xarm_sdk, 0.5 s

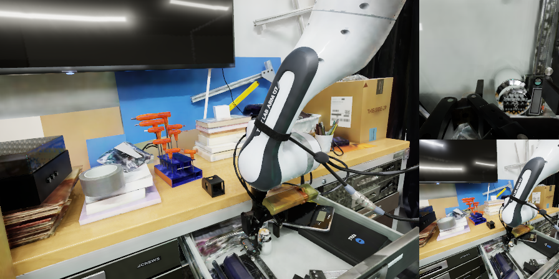R 511 73 237, -2 -1 -100, -5 100 -1, 67. Camera 98 374 652, 91 -34 -23, -36 -93 -7
arm.set_servo_cartesian([511.1, 73.0, 237.5, -179.6, -1.1, -177.2])
arm.set_gripper_position(679)

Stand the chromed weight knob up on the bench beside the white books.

arm.set_servo_cartesian([518.1, 73.7, 225.6, -179.7, 0.1, -177.2])
arm.set_gripper_position(673)
